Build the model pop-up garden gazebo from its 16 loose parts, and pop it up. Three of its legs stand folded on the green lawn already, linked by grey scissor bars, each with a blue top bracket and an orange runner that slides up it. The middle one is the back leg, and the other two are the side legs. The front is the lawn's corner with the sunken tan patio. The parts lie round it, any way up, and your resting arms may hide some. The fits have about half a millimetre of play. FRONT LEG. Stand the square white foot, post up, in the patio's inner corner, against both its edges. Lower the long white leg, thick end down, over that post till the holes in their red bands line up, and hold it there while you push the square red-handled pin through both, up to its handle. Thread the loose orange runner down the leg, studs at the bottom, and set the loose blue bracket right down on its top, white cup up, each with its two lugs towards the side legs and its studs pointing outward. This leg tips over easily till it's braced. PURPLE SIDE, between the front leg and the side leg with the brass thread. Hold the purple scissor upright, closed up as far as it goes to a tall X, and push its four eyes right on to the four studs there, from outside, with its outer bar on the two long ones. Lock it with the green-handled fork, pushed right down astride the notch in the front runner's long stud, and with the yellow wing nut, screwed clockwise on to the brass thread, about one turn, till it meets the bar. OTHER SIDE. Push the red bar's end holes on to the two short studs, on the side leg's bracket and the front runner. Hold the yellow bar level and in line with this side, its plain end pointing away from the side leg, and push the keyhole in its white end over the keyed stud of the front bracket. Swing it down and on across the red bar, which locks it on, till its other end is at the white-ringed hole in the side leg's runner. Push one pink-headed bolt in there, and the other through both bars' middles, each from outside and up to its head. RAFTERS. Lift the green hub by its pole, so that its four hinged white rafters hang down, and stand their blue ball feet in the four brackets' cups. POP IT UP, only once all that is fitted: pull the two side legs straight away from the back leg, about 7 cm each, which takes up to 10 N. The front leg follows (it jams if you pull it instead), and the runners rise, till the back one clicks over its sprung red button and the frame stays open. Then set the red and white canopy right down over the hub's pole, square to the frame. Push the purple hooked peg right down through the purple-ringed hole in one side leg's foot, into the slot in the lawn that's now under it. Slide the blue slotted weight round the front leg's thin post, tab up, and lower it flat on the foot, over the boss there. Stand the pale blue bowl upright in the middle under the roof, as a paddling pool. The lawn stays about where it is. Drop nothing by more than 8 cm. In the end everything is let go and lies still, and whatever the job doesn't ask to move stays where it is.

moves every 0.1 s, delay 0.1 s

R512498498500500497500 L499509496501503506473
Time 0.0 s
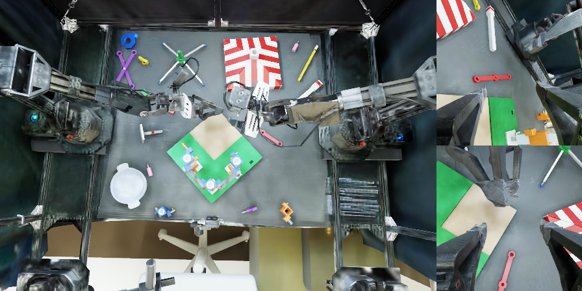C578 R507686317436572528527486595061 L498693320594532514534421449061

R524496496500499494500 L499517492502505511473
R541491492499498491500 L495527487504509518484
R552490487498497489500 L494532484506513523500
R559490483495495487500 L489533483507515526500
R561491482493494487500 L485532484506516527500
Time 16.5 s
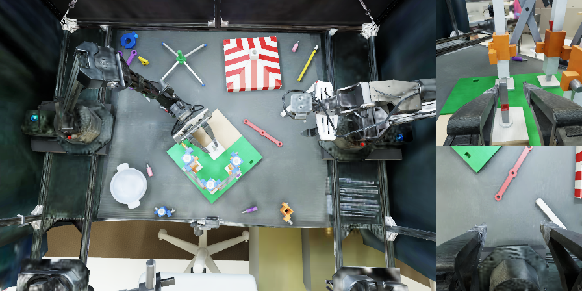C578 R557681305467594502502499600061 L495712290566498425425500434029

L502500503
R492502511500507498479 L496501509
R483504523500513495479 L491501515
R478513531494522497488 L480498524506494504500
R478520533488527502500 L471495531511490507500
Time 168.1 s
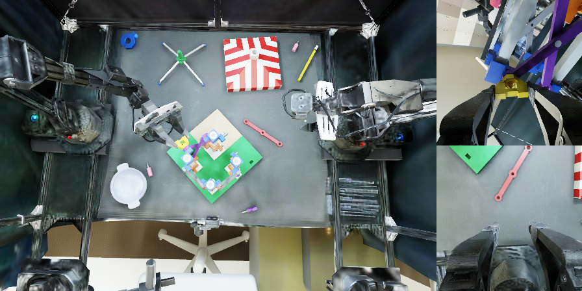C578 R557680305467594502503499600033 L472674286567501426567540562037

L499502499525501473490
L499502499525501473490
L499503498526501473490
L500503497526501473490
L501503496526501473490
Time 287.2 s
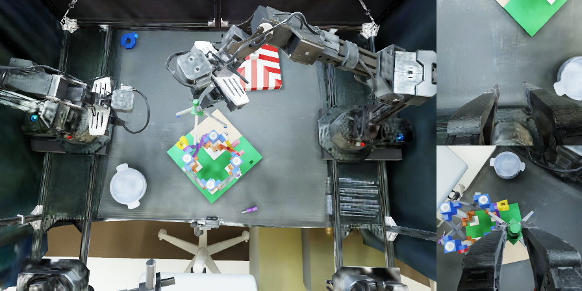C578 R485634297443573461446502584014 L431679308536593499498500400028

R517479440499489503490
R515488449499490503490
R509498468500494503490
R504507481500497502490
R499506492
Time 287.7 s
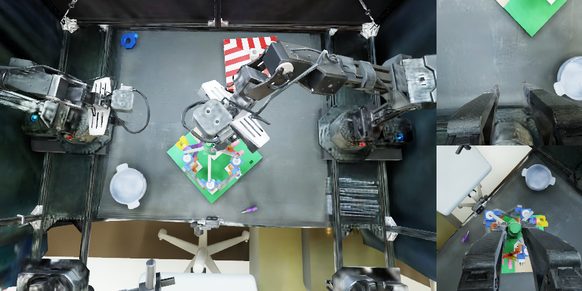C578 R492630275448572453434501575014 L431679308536593499498500400028

R498502496
R498498497
R498497496
R497498496
R498497497
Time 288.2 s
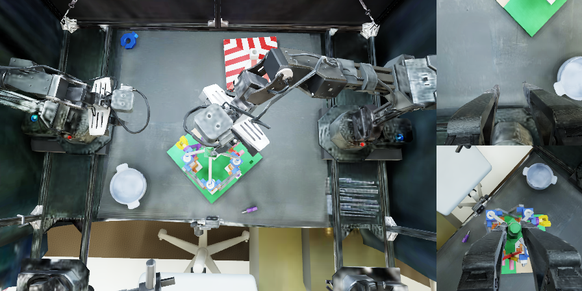C578 R492632274448572454435501576014 L431679308536593499498500400028

R498498497
R498498497
R499498497
R499498498
R499499499
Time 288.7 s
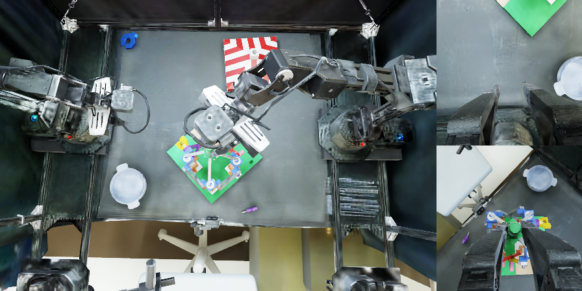C578 R492631274448571453434501575014 L431679308536593499498500400028

R499499500
hold
hold
R499502500
R499502501
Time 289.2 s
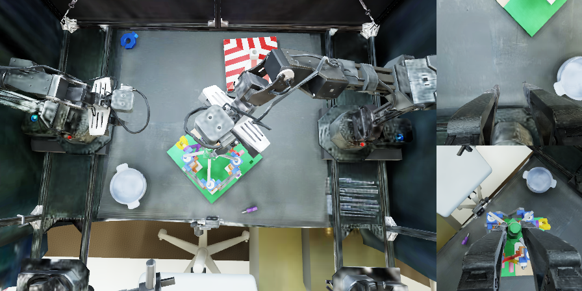C578 R491630273447570453434501575014 L431679308536593499498500400028

hold
hold
R499502501
R500503500
R500502500
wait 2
R500503500
R500506500500499499490
R501509500
R501512501501499498490
R501508502
R500506501
R500504501
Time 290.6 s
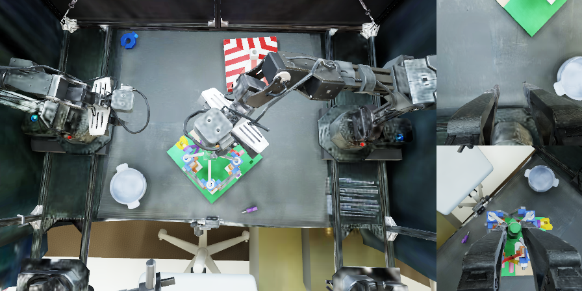C578 R492633273448571452433501574014 L431679308536593499498500400028

R501503501
R500504502
R500504501
R500503501
R500501501
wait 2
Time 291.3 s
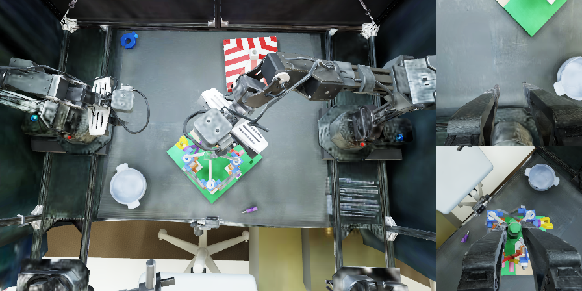C578 R492633273449572453433501574014 L431679308536593499498500400028

hold
R500503501
R500505501
R501505500
R501504499
R502503500
R502503500
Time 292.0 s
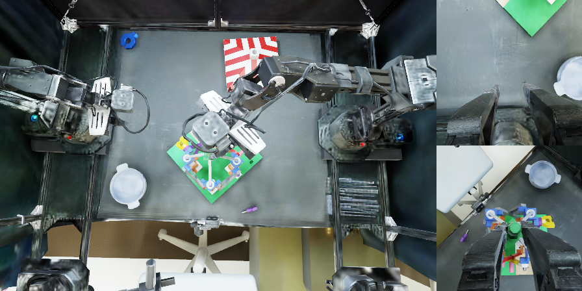C578 R491637273449572453433501574014 L431679308536593499498500400028

R502503500
R500500500
R500500500
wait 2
R500500499500500500520
R500500499500500500520
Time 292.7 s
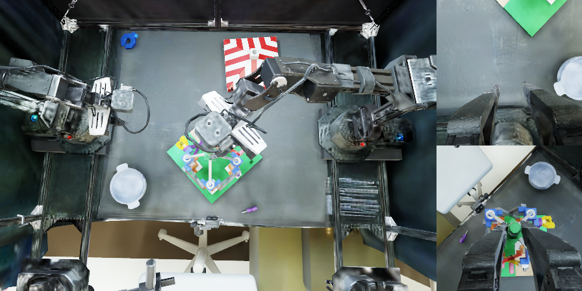C578 R492637273449572453433501574015 L431679308536593499498500400028

R500500500500500500516
hold
hold
hold
hold
R504495504 L506507494496501496522
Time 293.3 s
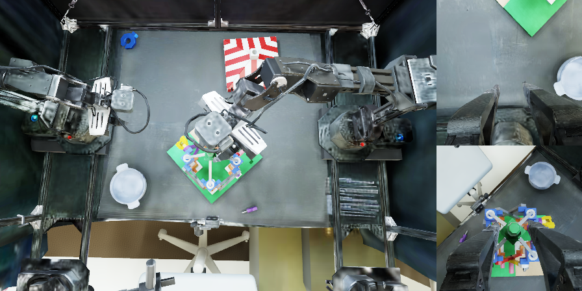C578 R492637273449572453433501574032 L431679308536593499498500400028

R507489508 L512512488492502491522
R516479514499502501500 L522520481487502484512
R522467520497504504500 L528525476484501480500
R532464524492511510517 L532527474484500478500
R539471525487518514517 L533527474485499479500
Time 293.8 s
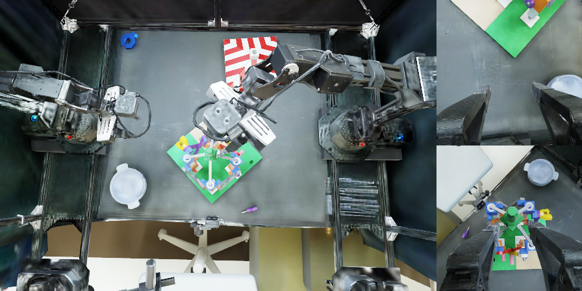C578 R497632278447570453435502576036 L439686301553583483493485401049

R537497515482522513510 L534528474488498482500
R532523505479523510500 L533529474491498484500
R525549494479521505500 L531530474497498486500
R521561488479519503500 L531530476500497487500
R520568484482517501500 L527524476503499488500
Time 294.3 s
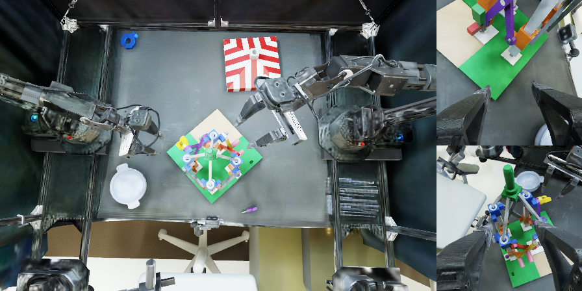C578 R511639283423549459461516591049 L455698289573564474491472404049

R513545490489511500500 L519519485506498491500
R513546490491510499500 L521522487509495492500
R514555490491512498500 L523526486512493491500
R518567486491514497500 L526524482516494488500
R519570484496513496500 L521515485515496488500
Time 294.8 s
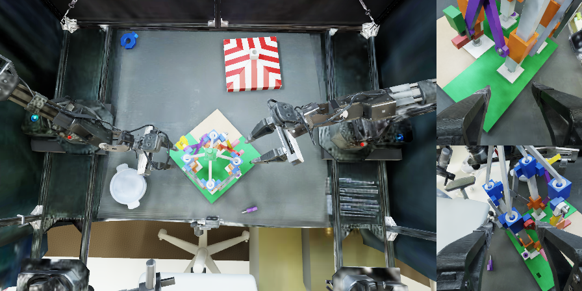C578 R517663278415541467480533592049 L465710281581556486492487401049

R519573486500512495500 L514511489512497491500
R519575487506511494500 L508503495506498494500
R520574488511510494500 L504498498503499496500
R516573490518510497500 L502495498
R511571492523511500500 L502495499
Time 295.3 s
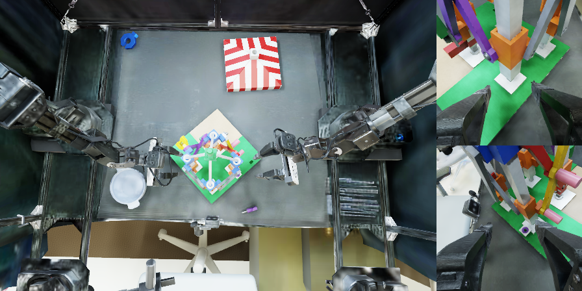C578 R525694272414548485499530595049 L469715278586550496495501400049

R495556498523513505500 L501495498
R480539501521515510500 L501495498
R474522504514514511500 L501496499
R477514504509511510500 L501496498
R487506501505506506500 L501497499
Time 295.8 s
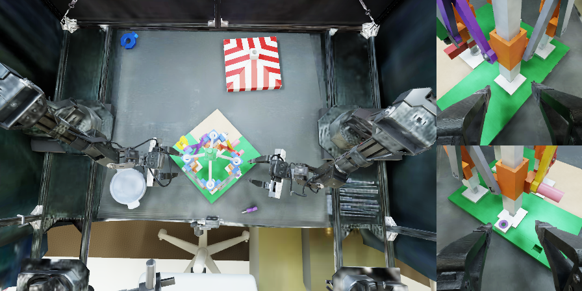C578 R521714272410541517520502598049 L469715278587549496495501400049

R494501498502502503500 L500497500
R498500497
R499500496
R499499497
R499499497
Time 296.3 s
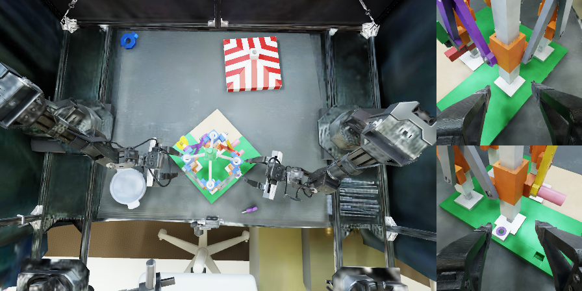C578 R518715273410538522524500597049 L469714278587549496495501400049

R500499497
R500500497
hold
hold
hold
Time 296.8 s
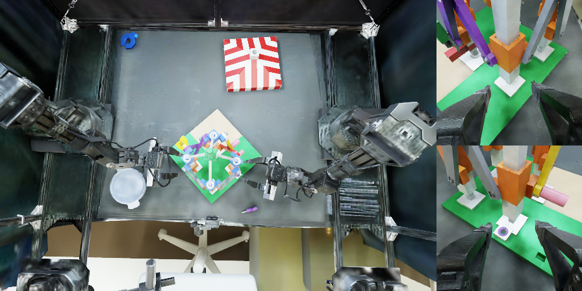C578 R518715272410537521523500597049 L469714278587549496495501400049

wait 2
R493503502 L506505500
R486505503 L513509501499500501500
R489505505 L512508501
R488505508 L513508501
R488505505 L513509500
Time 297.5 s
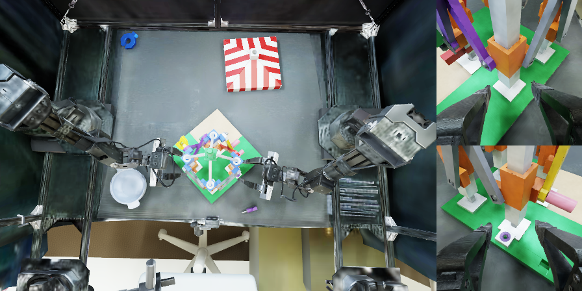C578 R515716272409537520522500598049 L472715277587549495494501400049

R488506506 L513509501
R491504506 L509506501
R493504505 L508505501
R493503504 L508505501
R492504505 L510505502
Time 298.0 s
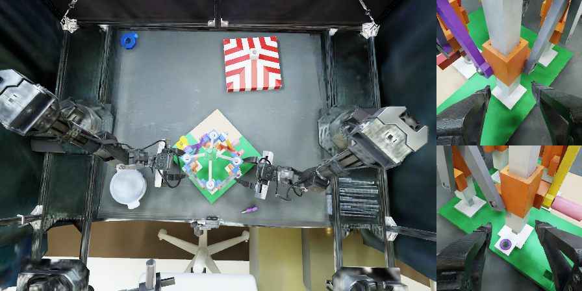C578 R511718273409537520521500598049 L476718277587549495493501400049

R491503505 L510506502
R491503506 L510506501
R494502505 L507504501
R497502505 L505503502
R498501503 L504501502
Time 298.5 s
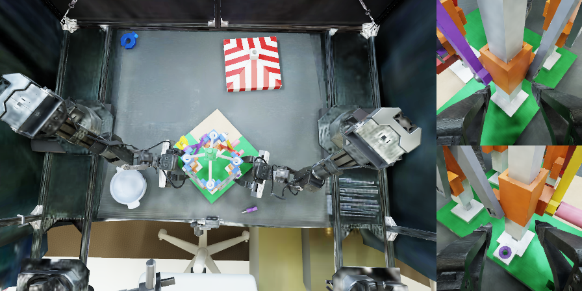C578 R509719273409537520522500598049 L478720277587549495493501400049

R499501503 L503501502
R498500503 L502502501
R499501504 L503500501
R499500503 L502501501
R500500502 L502500502
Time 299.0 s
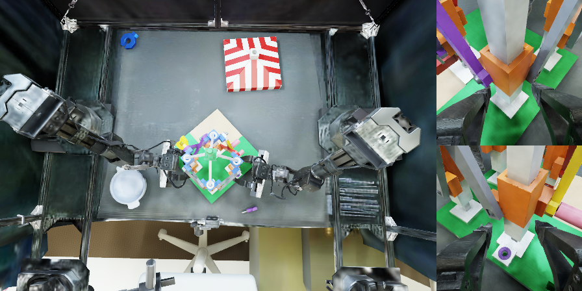C578 R508719274409537521522500598049 L479720277587549495494501400049

hold
hold
hold
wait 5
R500500500500500500460 L500500500500501500460
R500500500499500500460 L500500500500501500460
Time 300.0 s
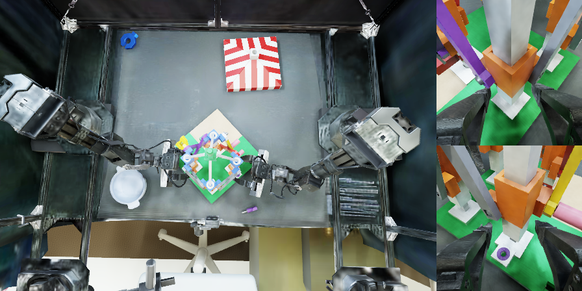C578 R508719274410537521523500597042 L479720277587549495494500400043

R500499501500500500464 L499501500500500500464
R500499498500499500470 L499500499500501500470
R500499499500499500470 L499500499500501500470
R500499499500499500470 L499500499500500500470
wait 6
R504500503 L496500504
R508500506 L493500508
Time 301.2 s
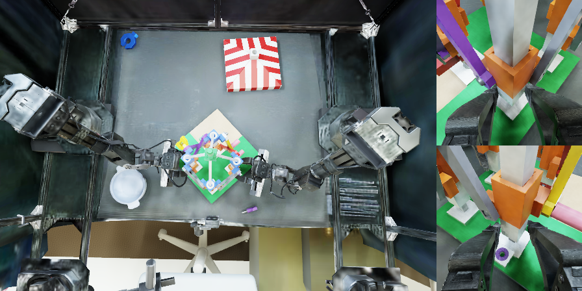C578 R508719275410537521523500597030 L479720277587549495494500400031

R510500509 L489500510
R512499511 L488499512
R513499512 L487499513
R514500513 L487500513
R514500513 L487500514
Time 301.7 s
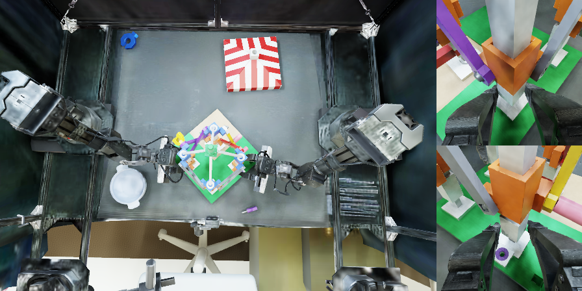C578 R512719278409537520522501598030 L476720280587548494494500400031

R514500513 L487500514
R515500514 L486500514
R515500514 L487499514
R515500514 L486500515
R515500513 L487500514
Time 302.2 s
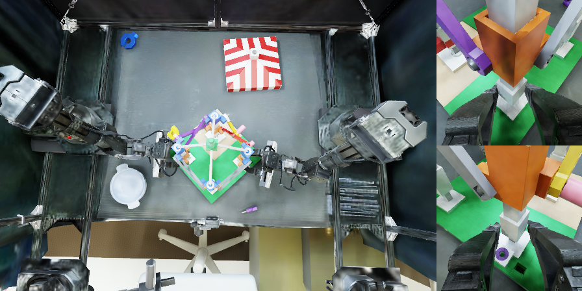C578 R516719282409537520522501598030 L472720285587548494493500400031

R512500511 L489500512
R510500510 L491500511
R510500509 L491500510
R510500510 L491500511
R511500510 L491500510
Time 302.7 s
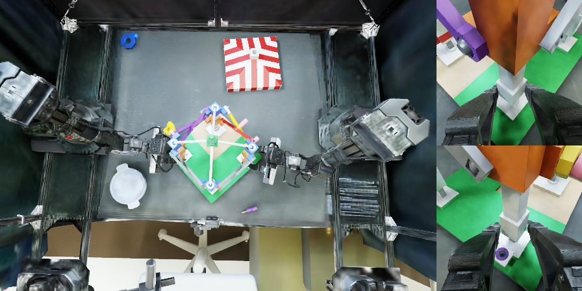C578 R519719284409537520522501598030 L470720288587548494493500400031

R511500511 L491499511
R511500510 L491499511
R509500509 L492500509
R507500507 L494500507
R507501507 L495500506
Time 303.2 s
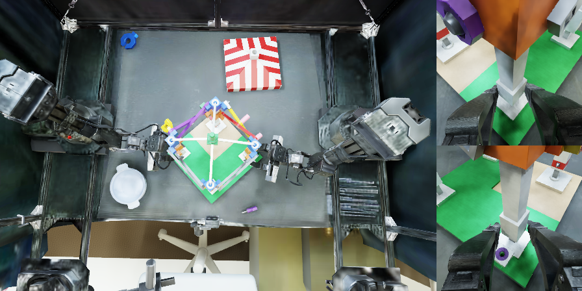C578 R521719286409537519521501598030 L468720290587548493493500400031

R506500506 L495499505
R506500506 L495500506
R506501506 L495500505
R506500506 L495500506
R506501506 L495500506
R506500506 L495499505
R506501506 L495500506
R506500507 L495500506
R506501506 L496499506
R506501506 L495500506
R506500506 L495500506
R506501506 L495500506
R506500506500502500518 L495500506500499501518
R506501506500502499518 L495500505500499501518
R506501506501502499516 L495500506500499501515
R503500503 L497501503
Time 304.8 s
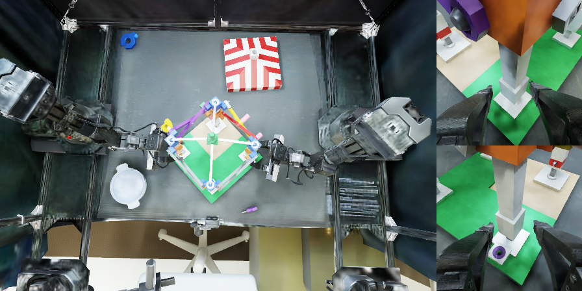C578 R522719287410537521523502597046 L467719290587548494493499400046

R502500501 L497502503
L498501502
hold
R507497497 L494496500
R513494496 L488492500
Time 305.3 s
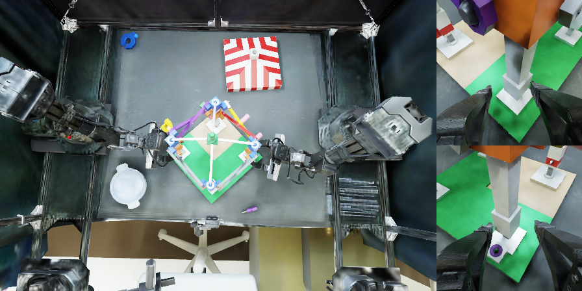C578 R523719288410538521523501597047 L466720292587549494494499400047

R524488494 L478484501498500501500
R531482493 L471479503495500502500
R537471491500500501500 L468473505488500505500
R540463491500500502500 L469470507483501508500
R544456491 L473469511485501509500
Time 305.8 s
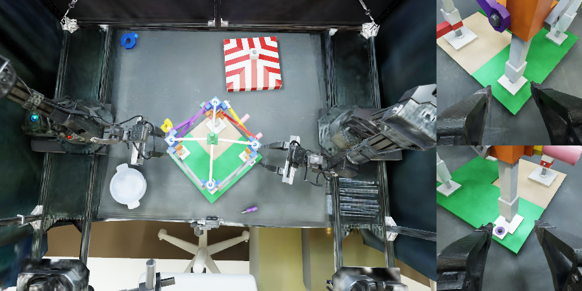C578 R534710284409536521522500597047 L456710293585551489494489401047

R547453492 L476471513489501509500
R537454510498502498500 L478473510493503510500
R520473513498503498500 L487481506497502507500
R512474525498504497500 L489478508502501508500
R497476539500508497500 L486473510506503512500
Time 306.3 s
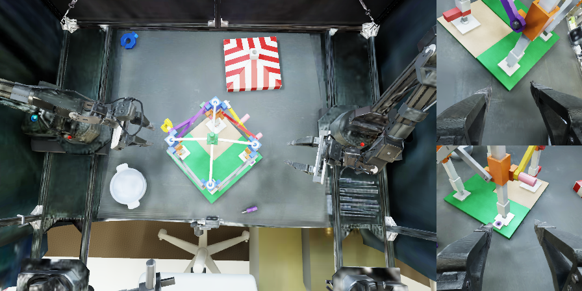C578 R550691285409536521523502597047 L445699298578560480496473404047

R484476554499513498500 L483467515510504515500
R474480565499522498500 L481466518512503521500
R472480565498526499500 L479466517513503525500
R470477561498528499500 L482468515513502525500
R468476560498528499500 L485471514513501524500
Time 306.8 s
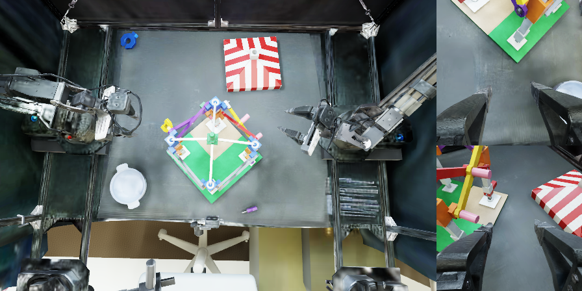C578 R544683311420540544549502587047 L435687305557581487497486401047

R467477560498528498500 L489477510511501519500
R467478561498528499500 L494481507509502515500
R470491562498530498500 L499488504505501508500
R472505563497531498500 L503493501503500504500
R480526557497531498500 L505495499
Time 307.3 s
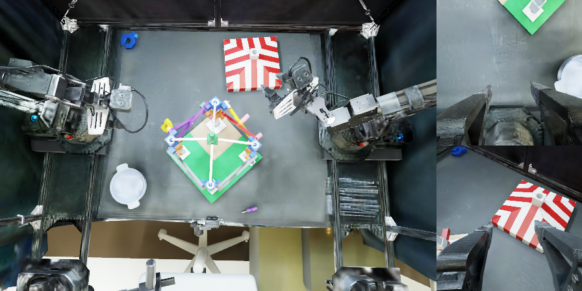C578 R534676339449545573583502556047 L430680309536593499498499400047

R486541553497530498500 L505496497
R490546545498527498500 L505496498
R491545542499524498500 L505496498
R493535533500519499500 L504497498
R494528526500515500500 L502498499
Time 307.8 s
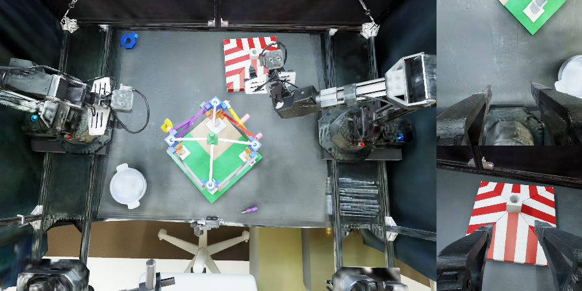C578 R531694359485550586599500517047 L431680309535594499498500400047

R494515515500508501500
R495506509500504501500
R495500506
R495500504
R495499505
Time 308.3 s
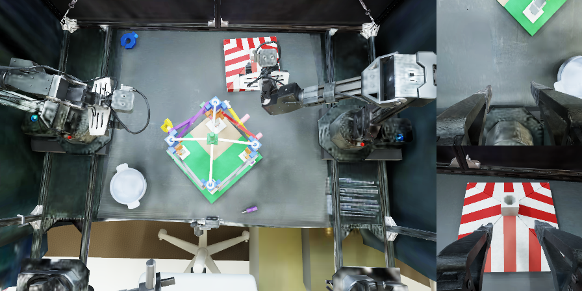C578 R531700363494550586600499507047 L431679308535594499498500400047

R495499505
R496499503
R497499502
R498500501
hold
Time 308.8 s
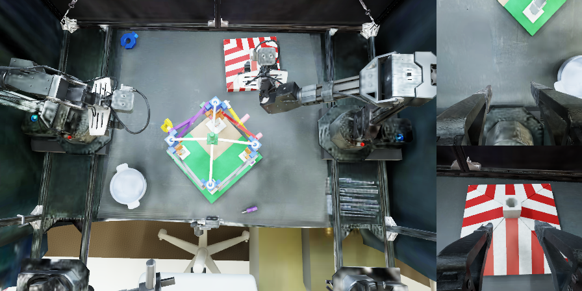C578 R530699364494550587600500506047 L431679309535594499498500400047

hold
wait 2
R500504505
R499507511
R499513520
R499517525
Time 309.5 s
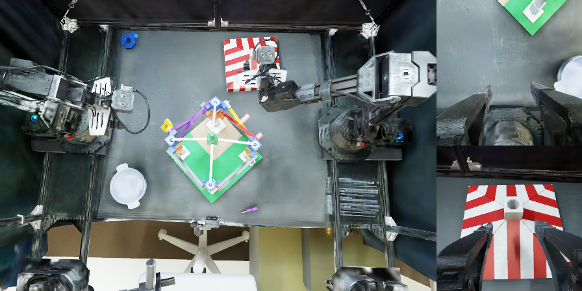C578 R529701366494550587600500507047 L431679309535594499498500400047

R499516525
R499514521
R498510516
R499510514
R499506509
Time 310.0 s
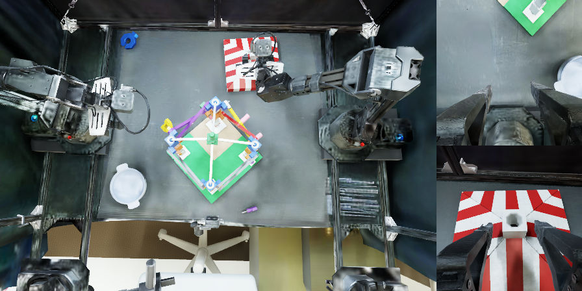C578 R529708376494550587600500506047 L431679309535594499498500400047

R500503504
hold
hold
hold
hold
R500499500501500500460
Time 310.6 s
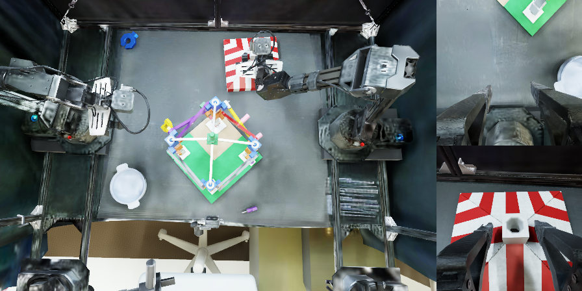C578 R529709377494550587600500507047 L431679308535594499498500400047

R500499500501500500460
R501500500501500500466
R501500500500500500473
R501500500500500499472
R501500499500500499472
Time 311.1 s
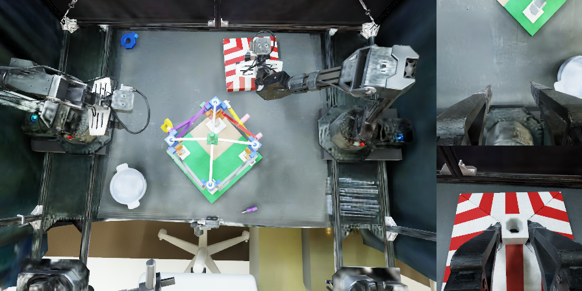C578 R529709377494549587600500506028 L431679308535594499498500400047

hold
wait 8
R499493500
R499486500
R499471499
R497457499500499502490
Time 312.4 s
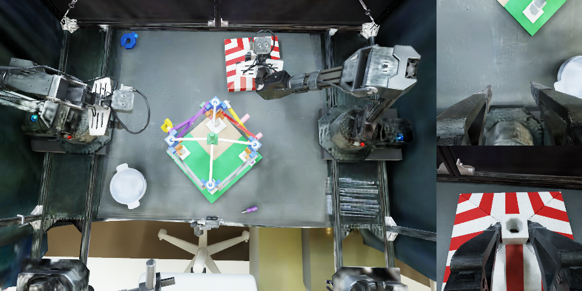C578 R530707377496550587600497506028 L431679308535594499498500400047

R495445497501498503490
R495440495500497503490
R493432492500495503490
R493427490500493504490
R493425489500493504490
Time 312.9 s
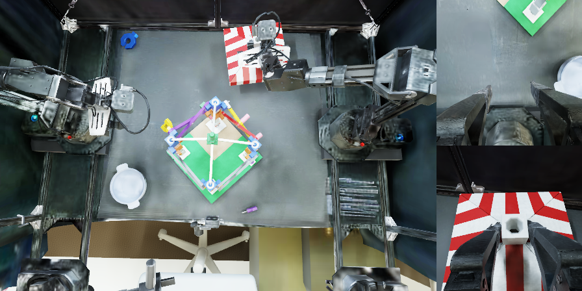C578 R528684375492550586599496512028 L431679308535594499498500400047

R493423488500493504490
R493422488500493504490
R493423488500492504490
R493423488500492504490
R493423488500492504490
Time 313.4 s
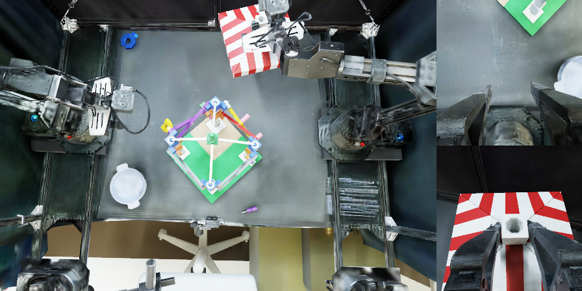C578 R526653370482550585597496523028 L431679308535594499498500400047

R493423487500492504490
R492423486500492504490
R488430474500491504490
R484438462500490504490
R477459447500489503490
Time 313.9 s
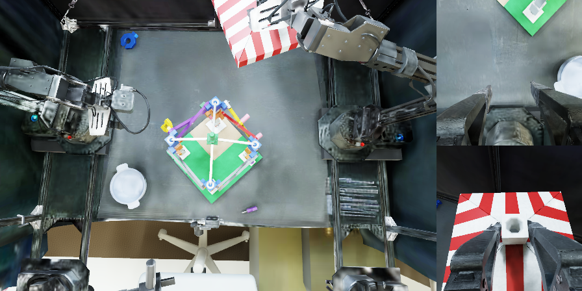C578 R523623363471550582594498535028 L431679308535594499498500400047

R473477439500490502490
R471490435500490501490
R471495434500491501490
R471496434501492502490
R471497433501492502490
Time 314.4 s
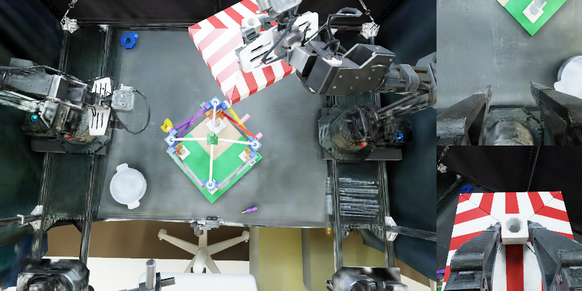C578 R512615335458551575587499549028 L431679309535594499498500400047

R472497434501492502490
R472499434500492502490
R472508435500492502490
R474516436500492502490
R477526446501493502490
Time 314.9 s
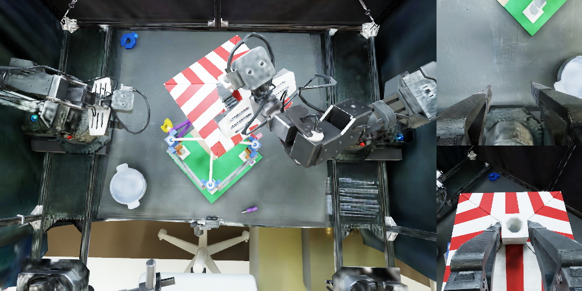C578 R500618306449551570580498559028 L431679309535594499498500400047

R480533454500493502490
R486535468500494502490
R489535478501496502490
R493527488501497501490
R495519493
